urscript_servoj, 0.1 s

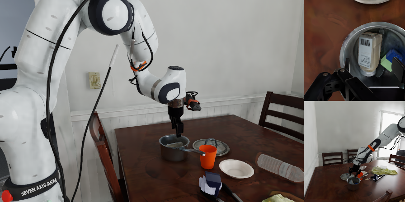R joints -41 28 36 -123 -6 159 -150, 629 -36 129, 24 15 -96, -54 -80 -27, 69. Camera -125 -592 527, 70 67 -24, 69 -73 -3
servoj([-0.7202, 0.4956, 0.6198, -2.1410, -0.1061, 2.7717, -2.6255])
rq_move(55)

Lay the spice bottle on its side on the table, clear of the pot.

servoj([-0.6635, 0.5995, 0.5647, -2.0727, -0.1252, 2.7994, -2.5918])
